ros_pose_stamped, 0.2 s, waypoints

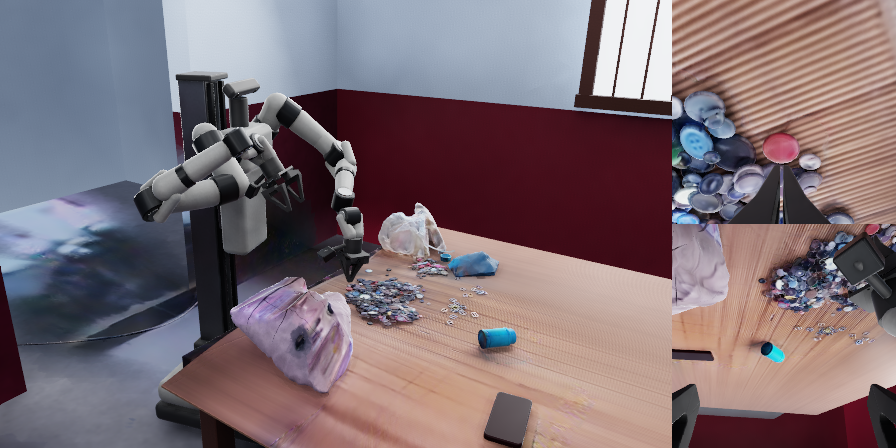R 279 -248 310, 56 0 -83, -2 100 -2, 89. L 395 -105 38, -5 -6 -100, -76 65 0, 1. Camera 909 -1657 811, -32 88 -34, 94 34 0
right_pose: {position: {x: 0.2786, y: -0.2477, z: 0.3103}, orientation: {x: -0.011, y: 0.956, z: -0.005, w: 0.293}}
right_gripper: {position: 0.0893}
left_pose: {position: {x: 0.3946, y: -0.1047, z: 0.0376}, orientation: {x: 0.418, y: -0.908, z: 0.018, w: 0.035}}
left_gripper: {position: 0.0015}

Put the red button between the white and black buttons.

left_pose: {position: {x: 0.3954, y: -0.1055, z: 0.0314}, orientation: {x: 0.416, y: -0.909, z: 0.017, w: 0.035}}
